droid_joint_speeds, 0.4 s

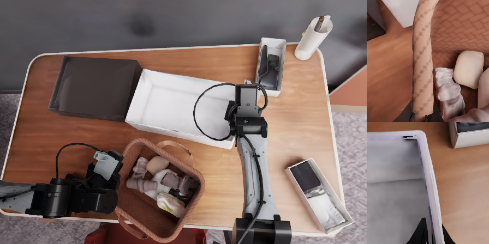R joints 20 118 97 -39 3 15, 487 -139 120, 49 13 -86, 10 -99 -9, 8. L joints -71 59 48 -65 -35 -58, 153 165 161, 61 0 -79, -12 -99 -9, 8. Camera 214 -144 868, 20 22 -95, 38 -91 -13

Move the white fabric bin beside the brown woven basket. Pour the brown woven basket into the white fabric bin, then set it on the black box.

[-0.01, 0.09, -0.06, 0.14, -0.06, -0.08, 1.00, 0.01, -0.02, -0.01, 0.00, 0.01, 0.04, 1.00]
